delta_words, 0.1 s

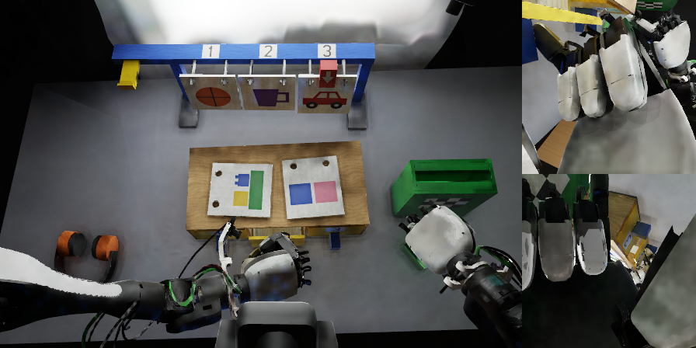R 277 795 142, -8 100 -4, 49 0 -87, 82, tips 35 129 70, 40 21 79, 26 76 4, 40 74 -8, 53 73 -26. L -24 825 148, 19 96 19, 98 -20 2, 17, tips 37 -94 69, 36 -50 71, 20 -73 12, 33 -72 -2, 47 -71 -16. Camera 862, -7 93 35, 100 7 0

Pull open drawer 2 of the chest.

R right 0 tipaway 0 open 5t500499500i500501500 L right 2 up 1 near 32 tipnear 1 close 17i500500500
